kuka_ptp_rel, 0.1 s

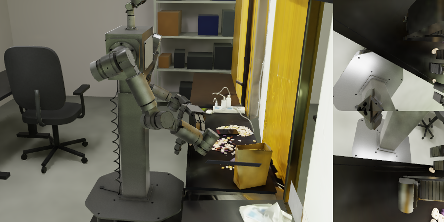R joints -66 91 -139 35 122 -66 68, 281 -87 27, -48 4 -88, -39 -91 17, 123, tips -60 -29 152, -100 -166 147, -82 -195 141, -6 -90 64. L joints -71 -78 -94 79 -109 -67 -76, 286 178 25, -42 -25 -87, 79 -57 -22, 124, tips -61 51 146, -91 187 128, -76 223 117, -11 105 32. Torso joints 61. Base. Camera 400 -1787 856, -12 93 -34, 99 12 0

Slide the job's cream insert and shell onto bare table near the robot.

R: GRIP(122.9)
L: PTP_REL {A1 -2.37, A2 0.98, A3 0.98, A4 -2.30, A5 0.36, A6 -2.18, A7 -0.05}
L: GRIP(124.0)
